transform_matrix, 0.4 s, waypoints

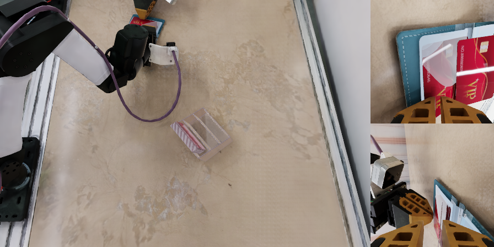R 308 93 46, 28 89 -36, -7 -36 -93, 14. L 278 191 23, -20 -65 -73, -22 -70 68, 0. Camera 382 -537 753, 2 44 -90, 100 -3 1
right matrix: 0.957 -0.075 0.281 0.308 -0.289 -0.357 0.888 0.093 0.034 -0.931 -0.363 0.046; gripper: 0.014
left matrix: 0.956 -0.217 -0.198 0.278 -0.294 -0.700 -0.651 0.191 0.002 0.680 -0.733 0.023; gripper: 0.000

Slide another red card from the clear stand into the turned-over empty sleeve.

right matrix: 0.957 -0.077 0.280 0.307 -0.288 -0.366 0.885 0.091 0.034 -0.928 -0.372 0.044; gripper: 0.028
left matrix: 0.955 -0.219 -0.202 0.277 -0.298 -0.715 -0.633 0.191 -0.006 0.664 -0.747 0.019
